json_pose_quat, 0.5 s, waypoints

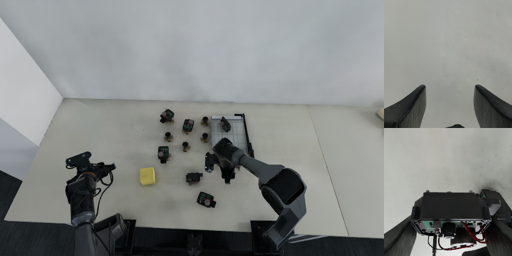R 259 -153 57, 3 -25 -97, 100 -8 5, 64. L 197 386 171, 58 28 -77, 44 -90 0, 45. Camera -94 -2 937, 54 2 -84, 4 -100 0
{"right": {"position": [0.259, -0.153, 0.057], "rotation": [0.103, 0.730, 0.671, -0.077], "gripper": 0.064}, "left": {"position": [0.197, 0.386, 0.171], "rotation": [0.078, -0.916, -0.210, -0.333], "gripper": 0.045}}

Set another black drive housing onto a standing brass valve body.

{"right": {"position": [0.367, -0.107, 0.098], "rotation": [0.188, 0.503, 0.843, 0.020], "gripper": 0.051}, "left": {"rotation": [0.078, -0.916, -0.211, -0.333]}}
